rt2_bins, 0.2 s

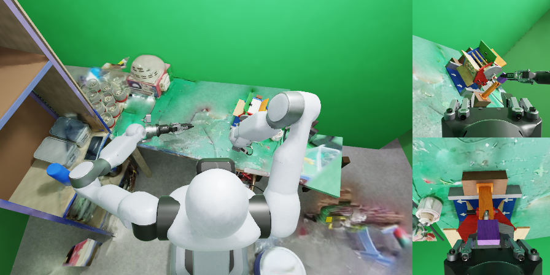R 531 -223 170, 64 -28 -71, 42 91 2, 39. L 532 90 171, 22 -97 -14, -67 -25 70, 49. Camera -128 30 1247, 48 -2 -88, -2 -100 1

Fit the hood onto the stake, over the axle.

0 128 127 125 125 126 129 157 128 128 128 128 128 128 113
